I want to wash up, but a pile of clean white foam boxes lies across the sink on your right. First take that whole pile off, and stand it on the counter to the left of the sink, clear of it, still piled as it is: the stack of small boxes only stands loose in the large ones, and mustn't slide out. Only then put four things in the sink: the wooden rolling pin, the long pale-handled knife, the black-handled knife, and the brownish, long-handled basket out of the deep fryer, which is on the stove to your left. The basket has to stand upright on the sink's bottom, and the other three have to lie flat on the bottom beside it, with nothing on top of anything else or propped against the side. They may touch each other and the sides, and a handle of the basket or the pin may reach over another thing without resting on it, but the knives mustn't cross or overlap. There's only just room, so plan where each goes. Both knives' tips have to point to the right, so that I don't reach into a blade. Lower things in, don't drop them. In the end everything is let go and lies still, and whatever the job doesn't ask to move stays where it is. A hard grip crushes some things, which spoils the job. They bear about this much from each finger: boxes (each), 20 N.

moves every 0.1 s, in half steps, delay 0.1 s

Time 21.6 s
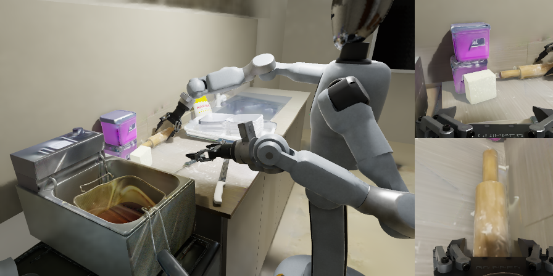C522 R441628571440575473422451539072e572545587 L488597467425527561564504577101e623607385

R495504506500502500464
R500498503500500500475
R499498501500500500487
R499498501500500500487
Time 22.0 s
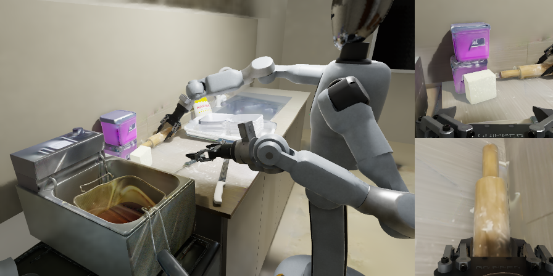C522 R439631572440575473422452539051e571548585 L488597467425527561564504577101e623607385

R499498501500500500487
R503464500
R505432497
R510406495500502500490
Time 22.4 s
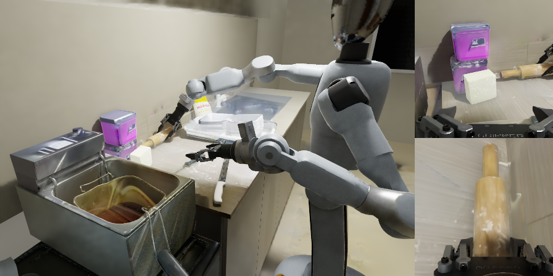C522 R440628572441576473421453539051e571546586 L488597467425527561564504577101e623607385

R515402495499502499490
R533402487494504495490e535438539
R545400486492510491490e542438543
R554396481489512488490
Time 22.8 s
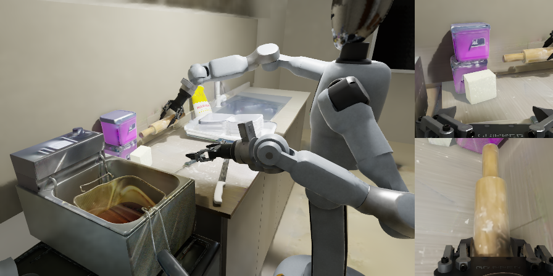C522 R446610571443578474421457543051e577533592 L488597467425527561564504577101e623607385

R560396478489512488490
R564398479491514486490
R564398482491514486490
R536436487493506493490
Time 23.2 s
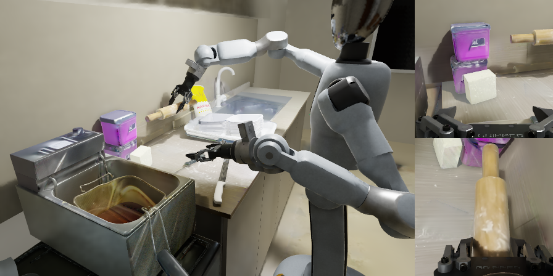C522 R459591568449582475422469555051e585520598 L488597467425527561564504577101e623607385

R510474495
hold
hold
hold
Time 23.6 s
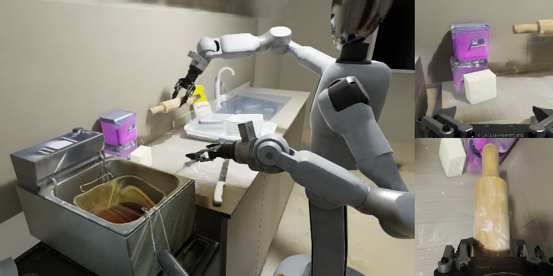C522 R462586567450583474423471556051e589516600 L488597467425527561564504577101e623607385

hold
R523498513496516499490
R548498521494532498490
R561496522493534496490
R562492512491532498490e561472533
R560494514490532499490e560440511
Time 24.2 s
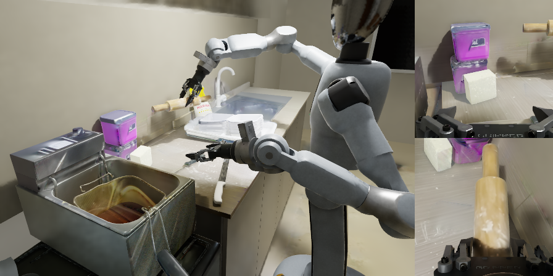C522 R471586572447582481437477574051e598514606 L488597467425527561564504577101e623607385

R564498522494532498490
R564500530496534496490
R562500526494534495490e552440490
R562498526496534496490e550448489
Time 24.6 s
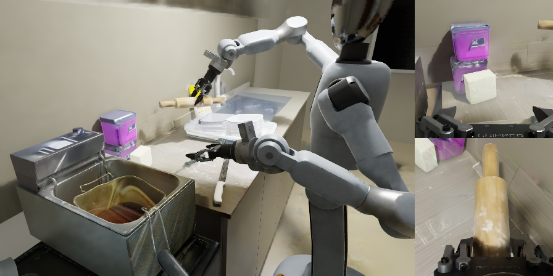C522 R483586576445583489458484590051e610503608 L488597467425527561564504577101e623607385

R561496528496534499490
R561498525494534498490
R559498523493534496490e544456483
R559498523491534498490e542444468
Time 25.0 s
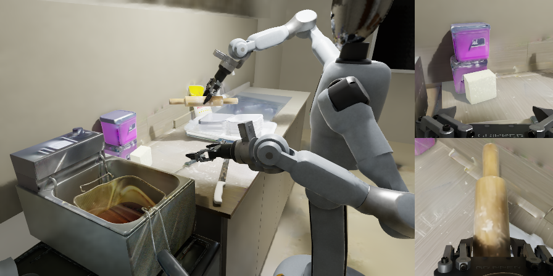C522 R495586581445584499484491598051e620496608 L488597467425527561564504577101e623607385

R557496532496536499490
R559498533496536499490
R556498534494534498490
R555498538496536499490e539476486
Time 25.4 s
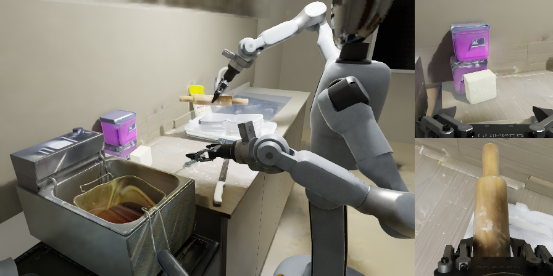C522 R507586587448585509511497599051e628488604 L488597467425527561564504577101e623607385

R553498542496536502490e539480489
R554498545496534502490
R554500548494536500490
R551500551497538500490
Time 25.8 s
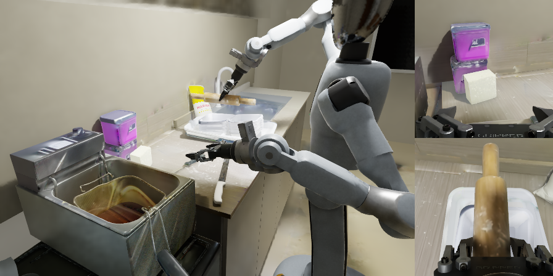C522 R519586597452585520537500593051e636489605 L488597467425527561564504577101e623607385

R545502540492536503490
R542504534490534505490
R541502542492534506490
R523502526496518504490
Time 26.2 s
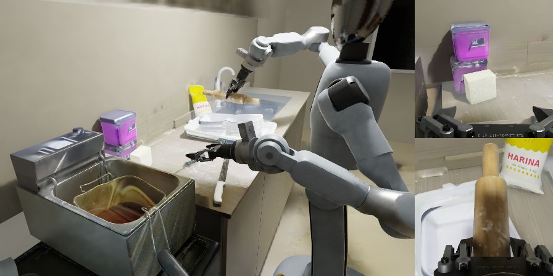C522 R529587608458586530562503578051e642516625 L488597467425527561564504577101e623607385

R524500530499520501490
R534498546499530501490
R525500533497520503490
R526500534497520503490
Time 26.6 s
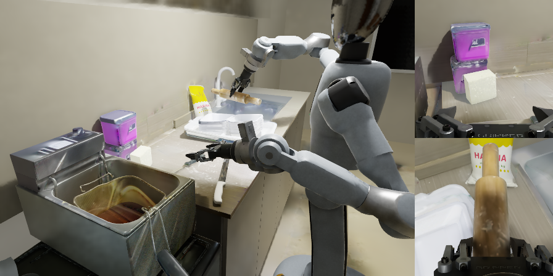C522 R536587616463586536575505566051e646523627 L488597467425527561564504577101e623607385

R535498548499530504490
R526498537500522503490
R525500538501520501490
R534502552500528503490
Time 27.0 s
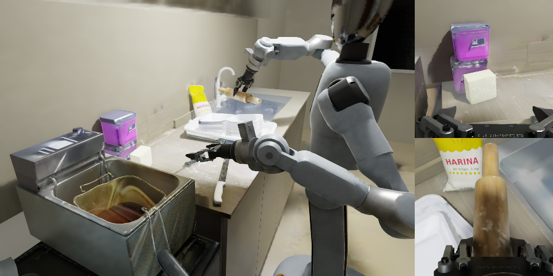C522 R542588623468586540585507552051e650525628 L488597467425527561564504577101e623607385

R528502544499524501490
R525504544499522501490
R530506556500526503490e521496497
R532506558500524503490e521496497
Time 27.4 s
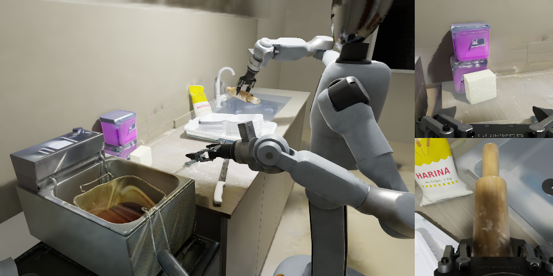C522 R548589632475586545593509536051e653526628 L488597467425527561564504577101e623607385

R529508555500522503490
R528512559500524503490
R529514558500522500490
R528516559500520500490
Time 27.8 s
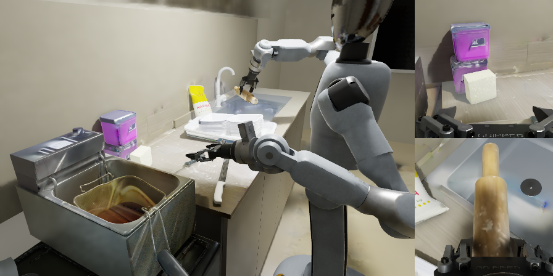C522 R554591642480586548597511521051e657527628 L488597467425527561564504577101e623607385

R528520562500520503490
R528520559500518503490
R525522559500518500490
R522522562500518500490e504500498
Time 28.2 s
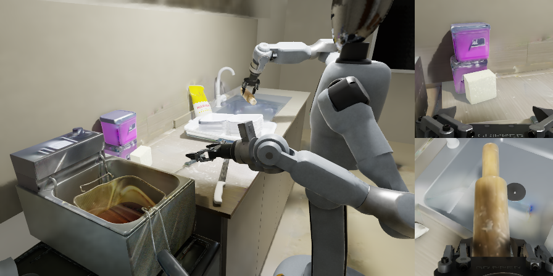C522 R560595654486586550599511508051e660530628 L488597467425527561564504577101e623607385

R522522560500516500490
R522522560501514501490
R521522564501514501490
R523526558500514500490
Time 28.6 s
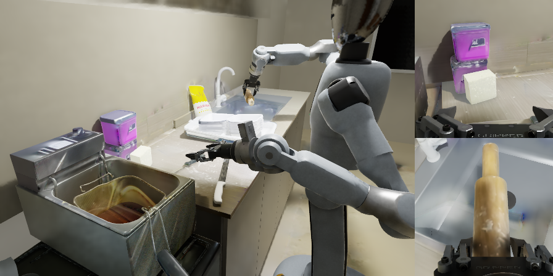C522 R564600667492586551599512495051e661531628 L488597467425527561564504577101e623607385

R521524561501514501490
R521526564501514501490
R522526560500514500490
R522526560500514500490
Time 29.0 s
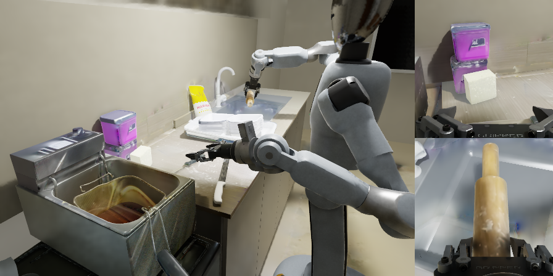C522 R569606679497586551598513485051e661532628 L488597467425527561564504577101e623607385

R519526563501514501490
R518524558501512499490
R519526557501512499490
R519526563501514501490e485520505
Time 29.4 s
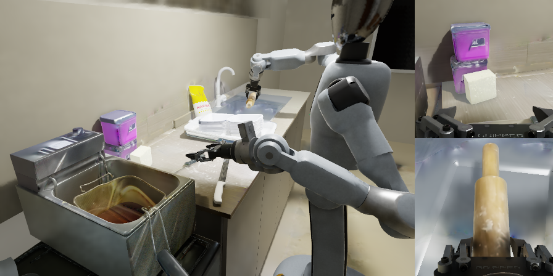C522 R573611691501586552596513476051e659534629 L488597467425527561564504577101e623607385

R520526558500514500490e485524505
R518524558500512500490
R516522560501512501490
R516520554501512501490
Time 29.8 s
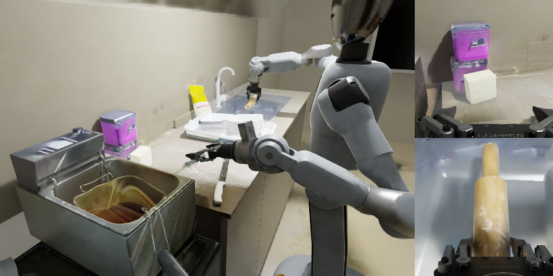C522 R577617703506586551593513467051e656537630 L488597467425527561564504577101e623607385

R509512535501506499490
R504508528501504499490e489524503
R503510527501506501490e489528503
R507514525499506501490
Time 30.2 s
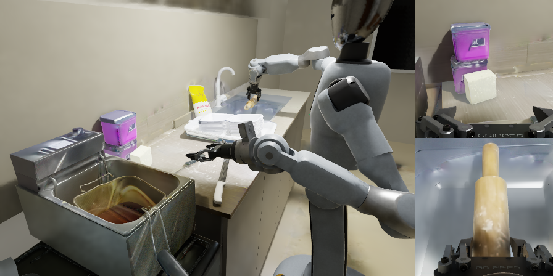C522 R580620710509585551591514462051e652540630 L488597467425527561564504577101e623607385

R506508524500504500490
R500504518
R498504514501502501490e493520502
R501504514e493524502
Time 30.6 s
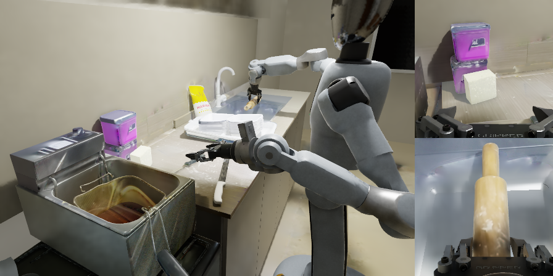C522 R581622715510585551590514459051e651542631 L488597467425527561564504577101e623607385

R501506511499504501490
R505506515
R501502511
R496500504
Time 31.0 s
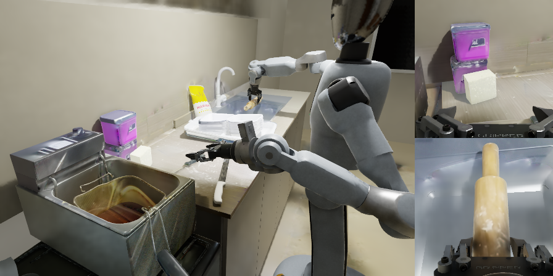C522 R582623717511586550589514456051e650545631 L488597467425527561564504577101e623607385

R494498500
R494498500
R494498500
R496500499
hold
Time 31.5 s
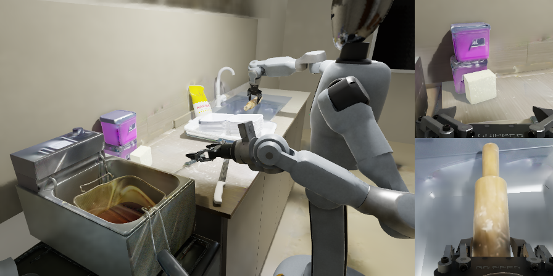C522 R582623718511586551589514457051e649545631 L488597467425527561564504577101e623607385

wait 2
R499524501501500499490
R497550503504500498490
R501564499
R507566498501500496490
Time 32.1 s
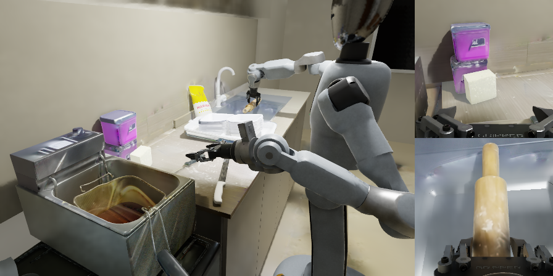C522 R581629718510585552589515457051e648547631 L488597467425527561564504577101e623607385

R506564500
R504564501
R507564501
R509564502e489534498
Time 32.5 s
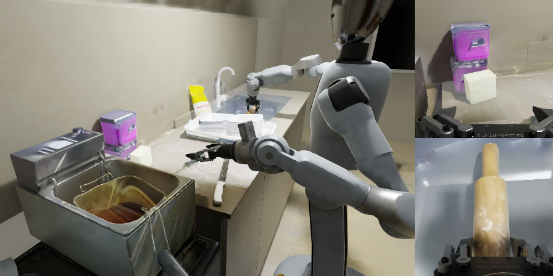C522 R580642718511584553590515458051e645551631 L488597467425527561564504577101e623607385

R507564501e489534498
R506560500
R506536500
R504530501
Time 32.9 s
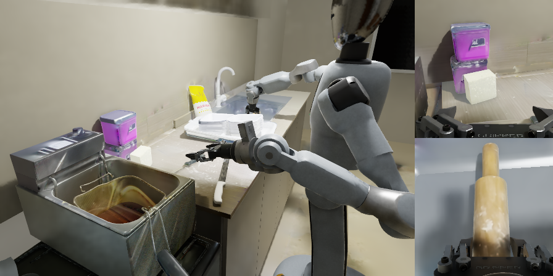C522 R581654718512584552590514458051e642557630 L488597467425527561564504577101e623607385

R503532503
R506536500
R507522501
R506516502
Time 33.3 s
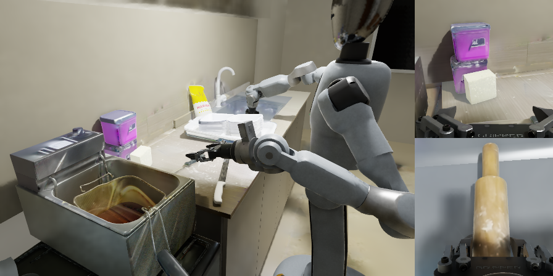C522 R581660718512584552590514458051e640559630 L488597467425527561564504577101e623607385

R503516503
R503518500
R504516501
R503510503
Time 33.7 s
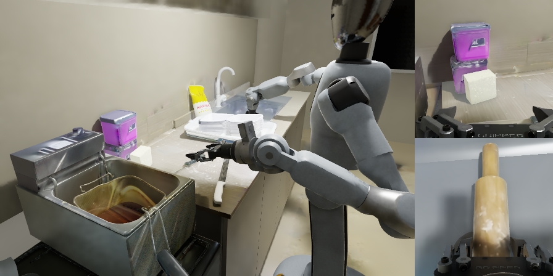C522 R581663718512584552590514458051e639561630 L488597467425527561564504577101e623607385

R503510503
R501512501
R503510500
R504504501
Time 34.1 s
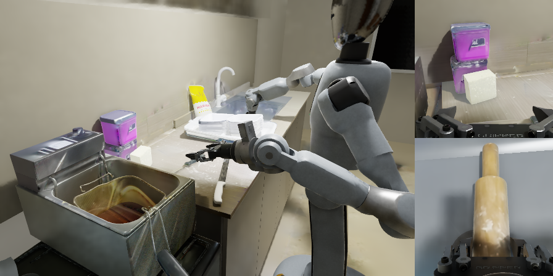C522 R581665718512584553590514458051e638562629 L488597467425527561564504577101e623607385

R504500501
hold
hold
R501500501503500500515
R501500501503500500515
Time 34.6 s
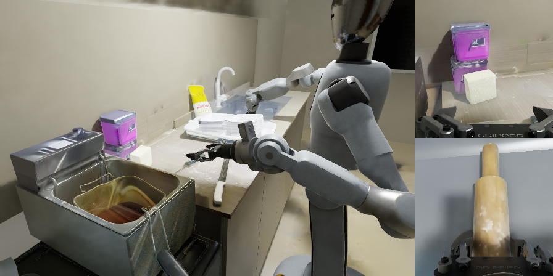C522 R581666718512584553589514458052e638562629 L488597467425527561564504577101e623607385

R501502499500500500511
R504502498
hold
hold
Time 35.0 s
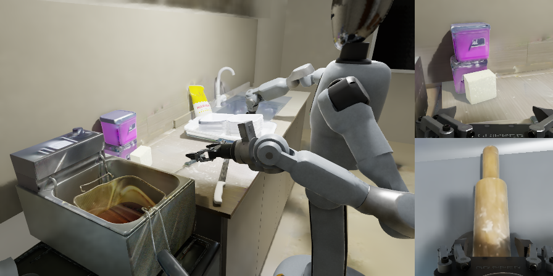C522 R581665718512584553589515457064e638562629 L488597467425527561564504577101e623607385

hold
R495472482
R491444462
R480422453499496501500
R480420447499492501500
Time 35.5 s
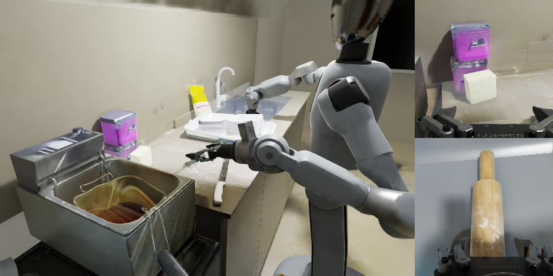C522 R581659713513584553589514457064e643558630 L488597467425527561564504577101e623607385

R480412445499486501500
R479408439499480501500
R478402438497476503500
R476402436497476503500
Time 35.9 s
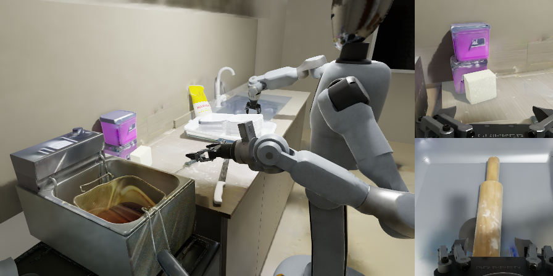C522 R578641702507584553593513467064e653550631 L488597467425527561564504577101e623607385

R473402434500476503500
R470406428500474503500
R469414424499470501500
R467418423499468501500
